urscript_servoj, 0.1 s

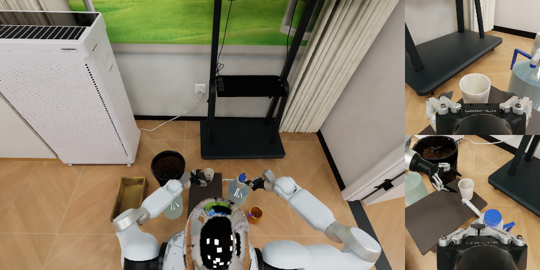R joints -29 21 -30 100 51 -29 -21, 490 -226 371, 42 49 -77, 76 -66 -1, 0. L joints 34 -64 30 -60 -36 2 16, 609 5 226, 58 -65 -49, -75 -66 0, 95. Camera -104 36 1549, 63 0 -78, 4 -100 2
servoj([-0.5101, 0.3662, -0.5289, 1.7511, 0.8848, -0.5037, -0.3694]) # right
rq_move(255) # right
servoj([0.5897, -1.1192, 0.5175, -1.0480, -0.6345, 0.0290, 0.2753]) # left
rq_move(16) # left

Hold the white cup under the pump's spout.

servoj([-0.3420, 0.4847, -0.5759, 1.5843, 0.7007, -0.5710, -0.6223]) # right
servoj([0.5415, -1.2244, 0.5336, -0.8826, -0.6174, -0.0086, 0.2981]) # left
